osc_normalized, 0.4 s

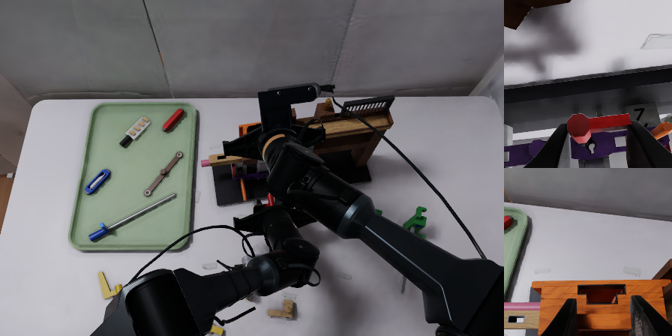R 420 -19 248, 70 11 -70, 15 -99 -1, 30. L 346 -25 56, 69 16 -70, -12 99 11, 32. Camera 67 12 864, 41 -1 -91, -1 -100 0

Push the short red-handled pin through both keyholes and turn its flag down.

[0.000, 0.000, 0.000, 0.000, 0.000, 0.000, 1.00, 0.023, 0.006, 0.001, 0.000, 0.000, 0.000, 1.00]
